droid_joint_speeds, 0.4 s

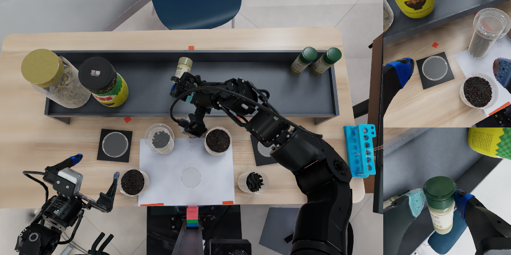R joints 54 25 -62 79 -64 42 33, 377 25 208, 32 61 -72, 22 69 69, 36. L joints 64 -41 -29 120 -38 -23 3, 200 223 204, 78 -39 -50, -45 -89 0, 94. Camera 153 -7 848, 20 0 -98, -3 -100 -1

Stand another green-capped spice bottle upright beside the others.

[-0.42, 0.33, 0.29, 0.31, 0.58, -0.26, -0.58, 0.79, 0.00, 0.00, 0.00, 0.00, 0.00, 0.00, 0.00, 0.00]
